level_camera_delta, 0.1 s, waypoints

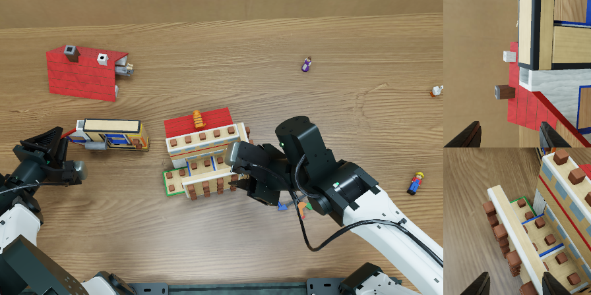R 32 715 198, -73 66 17, 23 0 97, 33. L -347 755 295, 31 31 90, -1 95 -32, 36. Camera 906, 0 94 34, 100 0 0

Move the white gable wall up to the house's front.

R499500499500499501499 L516569462505496498501
